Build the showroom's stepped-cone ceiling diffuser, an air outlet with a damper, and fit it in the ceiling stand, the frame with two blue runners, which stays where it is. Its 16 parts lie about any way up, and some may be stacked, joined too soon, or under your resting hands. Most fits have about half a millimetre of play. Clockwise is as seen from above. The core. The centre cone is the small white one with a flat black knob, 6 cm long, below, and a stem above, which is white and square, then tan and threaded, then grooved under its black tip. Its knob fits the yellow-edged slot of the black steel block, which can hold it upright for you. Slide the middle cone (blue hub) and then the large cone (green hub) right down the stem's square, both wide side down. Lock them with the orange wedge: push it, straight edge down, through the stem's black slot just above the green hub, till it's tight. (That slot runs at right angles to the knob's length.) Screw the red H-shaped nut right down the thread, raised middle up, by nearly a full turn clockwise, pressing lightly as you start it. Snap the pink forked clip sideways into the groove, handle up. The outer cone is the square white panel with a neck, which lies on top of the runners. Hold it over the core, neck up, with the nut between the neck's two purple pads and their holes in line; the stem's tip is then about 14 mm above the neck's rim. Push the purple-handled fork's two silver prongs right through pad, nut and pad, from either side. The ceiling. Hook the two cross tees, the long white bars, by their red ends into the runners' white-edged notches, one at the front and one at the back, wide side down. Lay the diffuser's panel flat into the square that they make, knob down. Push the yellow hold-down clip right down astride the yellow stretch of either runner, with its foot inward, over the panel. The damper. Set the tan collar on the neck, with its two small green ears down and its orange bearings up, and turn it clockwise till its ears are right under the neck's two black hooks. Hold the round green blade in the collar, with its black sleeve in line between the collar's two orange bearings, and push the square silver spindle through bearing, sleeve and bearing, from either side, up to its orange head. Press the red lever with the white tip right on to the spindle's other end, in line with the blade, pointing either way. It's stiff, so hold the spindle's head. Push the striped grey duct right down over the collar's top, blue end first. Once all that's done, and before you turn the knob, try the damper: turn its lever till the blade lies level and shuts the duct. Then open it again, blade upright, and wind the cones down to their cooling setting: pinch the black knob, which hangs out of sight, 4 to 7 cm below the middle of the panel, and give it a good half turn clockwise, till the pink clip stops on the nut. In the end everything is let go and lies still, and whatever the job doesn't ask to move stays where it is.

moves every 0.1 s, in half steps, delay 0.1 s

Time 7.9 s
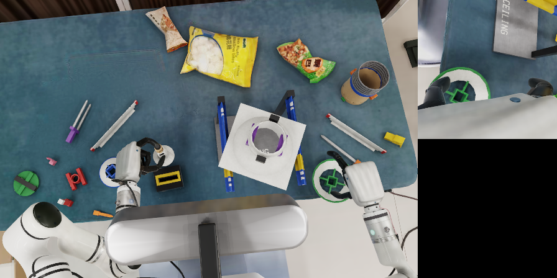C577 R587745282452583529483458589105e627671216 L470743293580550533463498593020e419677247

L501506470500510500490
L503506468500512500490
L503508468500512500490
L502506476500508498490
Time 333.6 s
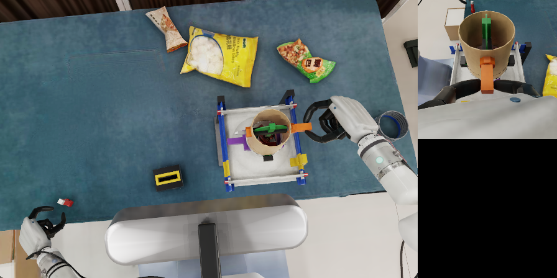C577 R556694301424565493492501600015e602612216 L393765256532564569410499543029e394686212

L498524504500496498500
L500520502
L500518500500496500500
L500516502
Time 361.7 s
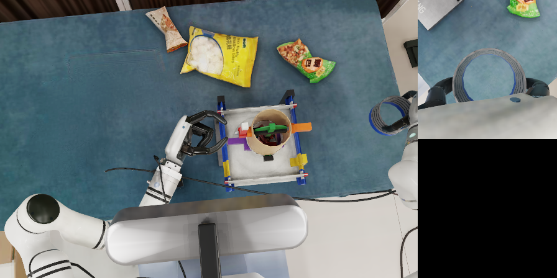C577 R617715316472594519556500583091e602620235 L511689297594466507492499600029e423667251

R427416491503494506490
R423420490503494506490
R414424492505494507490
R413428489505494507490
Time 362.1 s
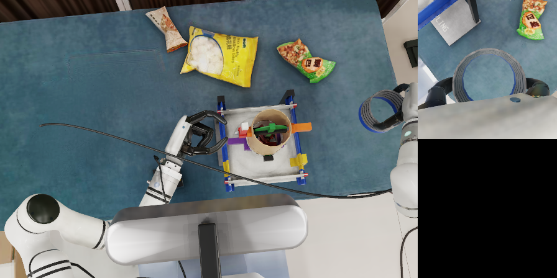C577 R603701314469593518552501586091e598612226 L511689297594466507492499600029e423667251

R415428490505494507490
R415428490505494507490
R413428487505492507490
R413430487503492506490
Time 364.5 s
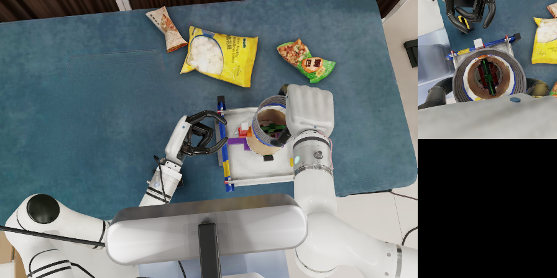C577 R537672299466594506518500598091e586607229 L511689297594466507492499600029e423667251

R500514500
R502512500
R502506500
R502502502
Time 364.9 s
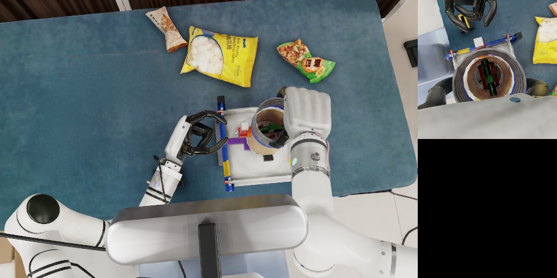C577 R537674299466594506518500598091e586607229 L511689297594466507492499600029e423667251

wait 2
R500506500
R498510500
R500512500
R502510500
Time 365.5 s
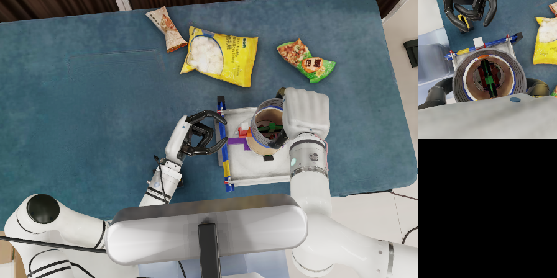C577 R536676299466594506518500598091e585607230 L511689297594466507492499600029e423667251

R502510500
R500510500
R500512500
R502512500
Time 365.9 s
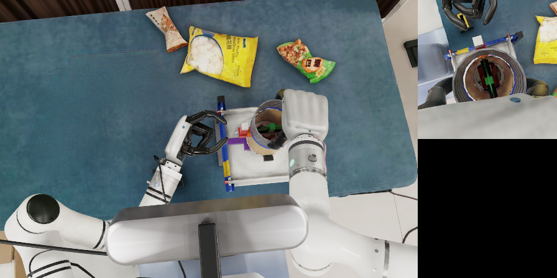C577 R536678299466594506518500598091e585607231 L511689297594466507492499600029e423667251

R502512500
R500510500
R500510500
R500510500
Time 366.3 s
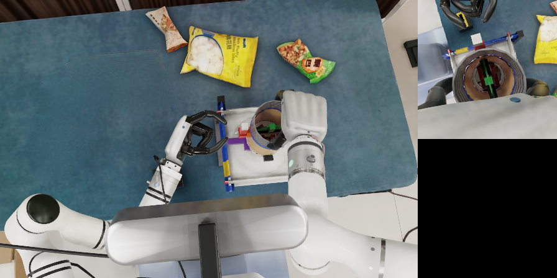C577 R536680299466594506518500598091e584607232 L511689297594466507492499600029e423667251

R500506500
hold
R500504498
R500504498
R500504498
R500504498
R500504498
R500504498
R500502498500500498514 L516492500
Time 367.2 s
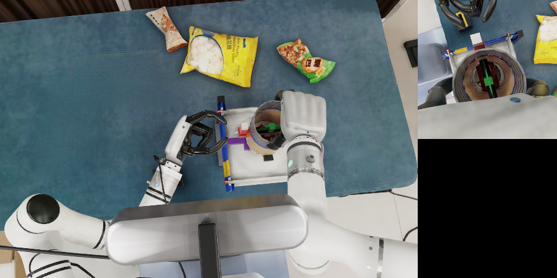C577 R536680299466594507518499598091e584608232 L511689297594466507492499600029e424667251

R500502500500500498507 L530488501500498502500
R500502500500500500506 L534484499
R500500500 L526488499
L516492500
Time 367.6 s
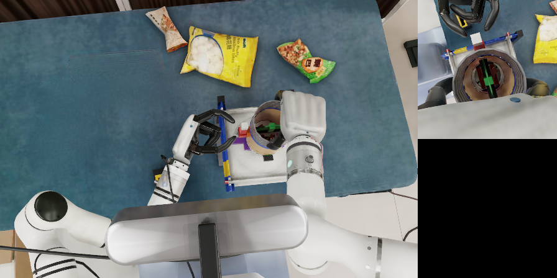C577 R536680299466594507518499598091e584608233 L516687298594467508491499600029e428667253

R500500500500500500513 L514492501
R500500500500500500513 L514492501
R500500500500500500507 L514492499
L514494501
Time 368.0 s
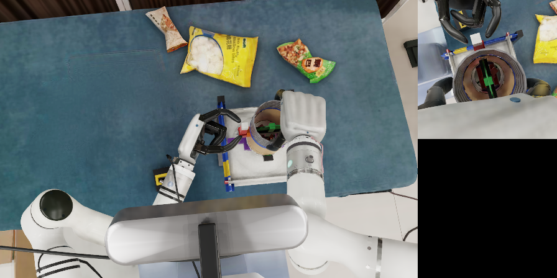C577 R536680299466594507518499598098e584608233 L519686298594466508491499600029e430667254

L512494501502498500500
L510494501502498500488
L508494501500500500488
L504496500500500500481
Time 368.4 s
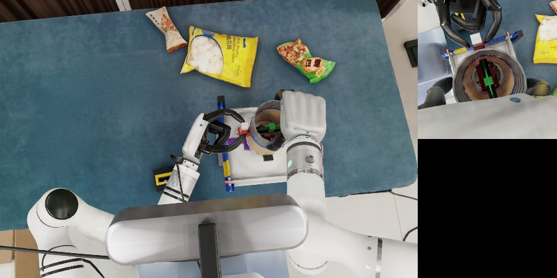C577 R536680299466594507518499598098e584608233 L521685298594466509490499600017e432667254

L502498500502500500486
L502498500502500500494
L502498498500500500494
L500498498500500500494
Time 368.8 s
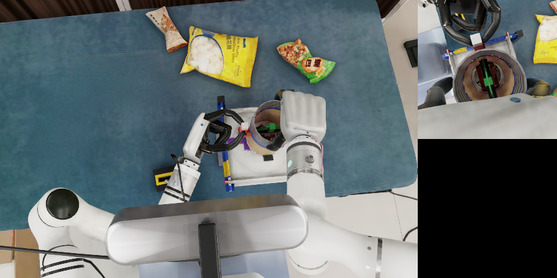C577 R536680299466594507518499598098e584607232 L521685298594466509490499599012e432667254

hold
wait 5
R510474497 L502498504488500499494
R521446494 L501498508476500498494
R525432507504498498500 L501498510472500497494
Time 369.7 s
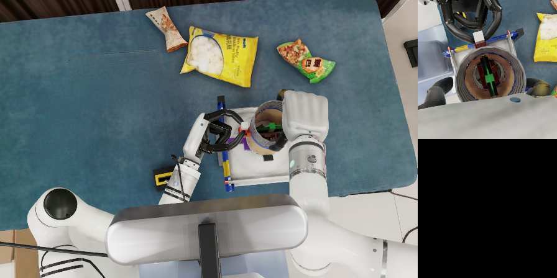C577 R538675298468594507517499598098e586607230 L521685299593466512490507599012e431664254

R528436517509494495500 L501500510470500497494
R517462514506496497500 L501500506482502498494
R518472526513494489500 L502500504482502498494
R524468543520486480500 L499502508474500497494
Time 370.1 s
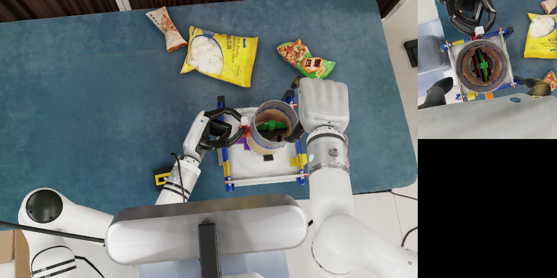C577 R543666302473596511512492599098e591607224 L521685300593468517490523597012e429657253

R533462553525484474500 L501502508470500497494
R533464553525484474500 L501502508470500497494
R531466553525482474460 L501502508470500497494
R531464553522482476460 L499502508470502497494
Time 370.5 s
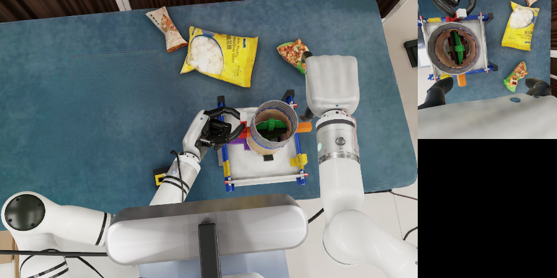C577 R549658313488596526497474596082e594608221 L521686302592470524490544590012e426648252

R533464551523484474477 L499502508470502497494
R533464551525484474500 L499502508470500495494
R533466551525482474500 L501502510470498495494
R533468549523482472500 L501504510468500497494
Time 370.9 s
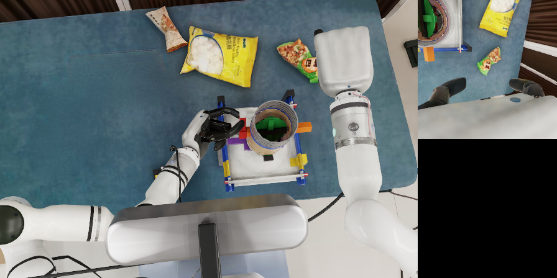C577 R555651324500591541480459589059e596608219 L521687304592474530492562578012e425639248

R536472546523484472500 L499504508468500497494
R536476542523484472500 L499504506468498495494
R537488532521484468500 L499504506470498495494
R538496522521484468500 L499504508470498495494
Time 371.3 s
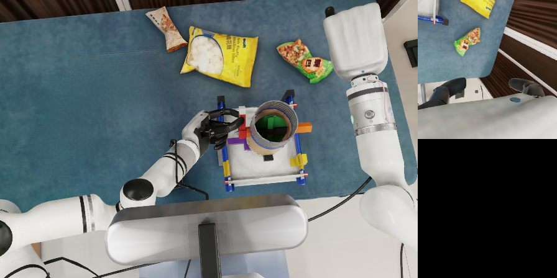C577 R562646333511582556461451578059e598609218 L521688305592480534493577563012e425632245

R537510510521484468500 L499506508468498495494
R538518502520484464500 L499506508467496493494
R535536487518484464500 L499506506467496493494
R536544477517484466500 L499506506468496495494
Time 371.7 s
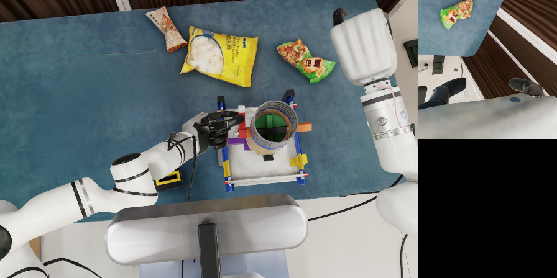C577 R569649333521569569442452565059e600611220 L520690306592486538495589546012e426631245

R531554467513486471500 L499508506470496495494
R526556460513488473500 L502508504472498495494
R520550464508490479500 L500506504478498496494
R522548464508490481500 L500506504480498496494
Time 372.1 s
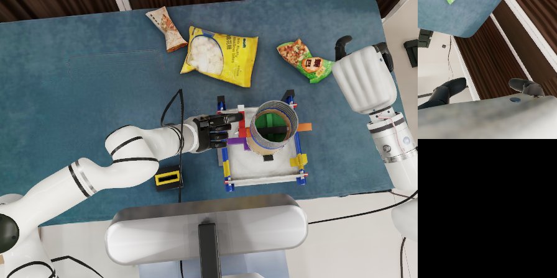C577 R575660326527558577428460556059e603614223 L520691307591491541496596529012e428636248

R524550462510490477500 L502506502478498496494
R524552464508492479500 L502506502478498496494
R522550464508490481500 L504506500478500498494
R524552462510488479500 L504506500478500498494
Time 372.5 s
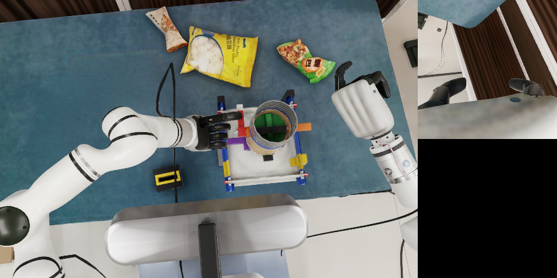C577 R579669319530548583418468548059e607620227 L520693308591496542498599515012e431639251

R522550464508490479500 L502504500480498496494
R522550464508490481500 L502506500478498496494
R524552462508490479500 L504506500478500498494
R522552464506492480500 L504506498480500498494
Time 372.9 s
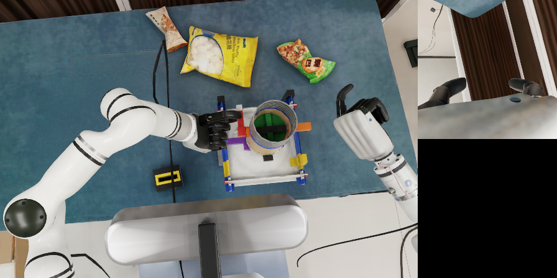C577 R585680312531537588411479540059e613628230 L520694308591501542499600500012e436642253

R520550462508490481500 L504502498488500497494
R524554460510488477500
R522550464508490481500
R516550463508490481500 L504498500
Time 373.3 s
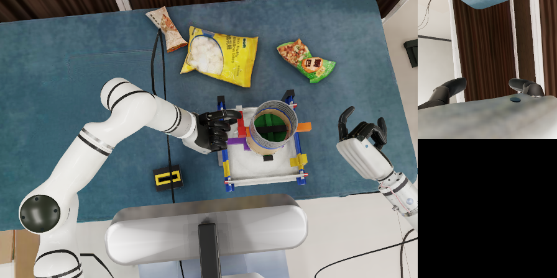C577 R589690304529526592406491533059e617638231 L520695308591503542500600495012e439644254

R516556461510486477500 L504498500
R513550469506488482500
R507550471508488483500
R505556466512484477500
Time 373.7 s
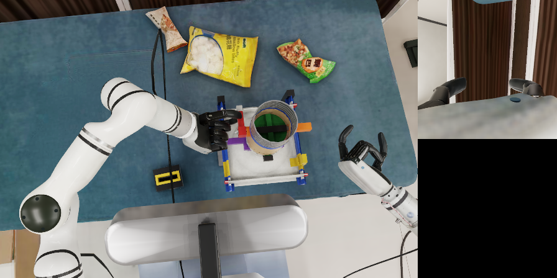C577 R592700298524514596403504524059e621647231 L520695308591502542500600495012e439644254

R503548472508486485500
R499546474510484485500
R495556471514480479500
R494546477507486487500
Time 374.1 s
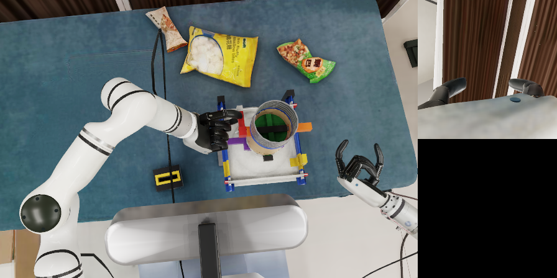C577 R592711292514503599402517513059e623658231 L520695308591502542500600495012e439644254

R490542479507484487500
R488554475514478481500
R490542481507484487500
R486542483509484487500
